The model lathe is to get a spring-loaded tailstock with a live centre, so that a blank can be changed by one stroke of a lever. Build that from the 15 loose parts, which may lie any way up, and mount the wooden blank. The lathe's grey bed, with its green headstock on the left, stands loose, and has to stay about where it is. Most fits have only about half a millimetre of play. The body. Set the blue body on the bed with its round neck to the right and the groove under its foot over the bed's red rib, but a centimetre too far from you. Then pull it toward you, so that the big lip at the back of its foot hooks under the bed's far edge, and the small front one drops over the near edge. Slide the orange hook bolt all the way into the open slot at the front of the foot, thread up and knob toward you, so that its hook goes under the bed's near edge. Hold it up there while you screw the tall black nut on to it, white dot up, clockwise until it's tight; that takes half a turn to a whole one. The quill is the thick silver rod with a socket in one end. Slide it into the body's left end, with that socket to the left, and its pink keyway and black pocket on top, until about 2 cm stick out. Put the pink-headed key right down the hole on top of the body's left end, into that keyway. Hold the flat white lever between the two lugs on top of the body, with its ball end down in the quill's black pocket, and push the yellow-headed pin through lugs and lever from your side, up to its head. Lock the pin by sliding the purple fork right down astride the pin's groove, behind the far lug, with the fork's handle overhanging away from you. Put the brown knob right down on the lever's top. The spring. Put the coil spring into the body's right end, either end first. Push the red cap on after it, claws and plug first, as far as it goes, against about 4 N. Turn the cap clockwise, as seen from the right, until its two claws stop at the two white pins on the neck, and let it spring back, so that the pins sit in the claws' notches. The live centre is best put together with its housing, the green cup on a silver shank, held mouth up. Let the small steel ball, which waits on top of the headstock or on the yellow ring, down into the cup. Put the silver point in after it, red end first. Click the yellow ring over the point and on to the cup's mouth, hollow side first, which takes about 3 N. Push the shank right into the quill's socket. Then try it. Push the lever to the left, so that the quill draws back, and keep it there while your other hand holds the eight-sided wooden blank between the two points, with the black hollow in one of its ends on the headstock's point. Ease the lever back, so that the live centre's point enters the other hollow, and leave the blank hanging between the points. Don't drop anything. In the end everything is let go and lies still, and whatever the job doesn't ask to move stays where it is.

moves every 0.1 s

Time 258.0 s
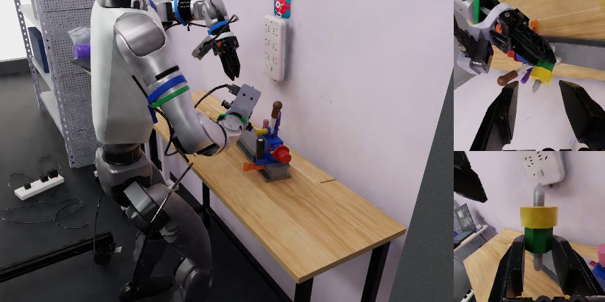C529 R513605503525498597588542478026e487586420 L507589503533586461484545588043e455554541

R496495506502500503490 L504499512524518472500
R496495505 L507502508521516475500e491516498
R497495504 L509504507519513479500e494519496
R497495504 L512508504511507487500
R497495503 L512512504506502493500
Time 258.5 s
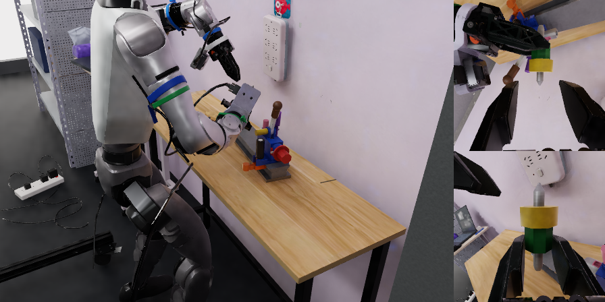C529 R512605504525498597587543478026e486587421 L510591503551581472515523596043e453560540

R497496503 L508511504502499498500
R498497502 L504507505
R499498501 L501504506
L499503504
L500503504
